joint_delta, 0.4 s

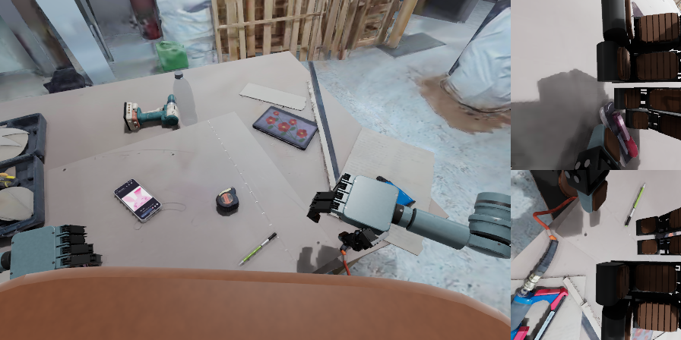R joints 151 -34 -5 103 -144 -21 17, 325 -198 143, 2 -2 -100, -77 -64 0, 58, tips -74 -68 112, -85 -135 118, -63 -149 116, -14 -81 61, 5 -92 52. L joints -111 -33 -140 -47 -41 -108 20, 246 434 10, 20 -3 -98, 62 -77 15, 14, tips -70 81 101, -72 115 108, -41 102 93, -12 82 61, 8 92 53. Torso joints 229. Base. Camera 60 -2 687, 61 0 -79, 3 -100 3

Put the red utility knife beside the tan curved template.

R500500500500500500500502t500500500i500500500m500500500r500500501l500500501 L436557535367536563541496t502501499i500500500m499502501r500500500l500500500 B500500500
